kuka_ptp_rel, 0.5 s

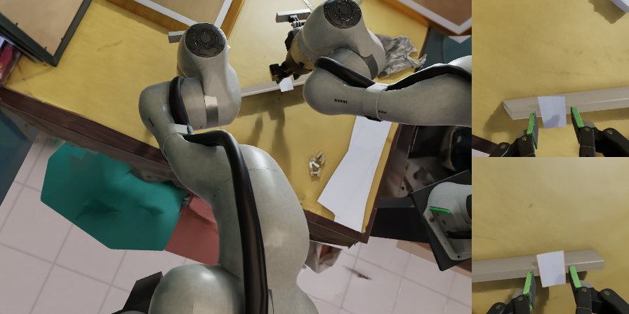R joints 59 30 -24 -113 18 139 29, 496 -117 65, 0 0 -100, -7 -100 0, 48. L joints -76 40 47 -111 -39 134 -3, 517 141 63, 1 0 -100, -7 -100 0, 48. Camera 264 288 1014, 7 -21 -98, -34 -93 17

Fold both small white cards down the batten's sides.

R: PTP_REL {A1 -9.78, A2 -1.93, A3 10.31, A4 -0.48, A5 -8.00, A6 1.06, A7 -48.42}
R: GRIP(42.6)
L: PTP_REL {A1 -4.07, A2 3.36, A3 5.20, A4 0.79, A5 -5.30, A6 -3.21, A7 -50.82}
L: GRIP(42.6)
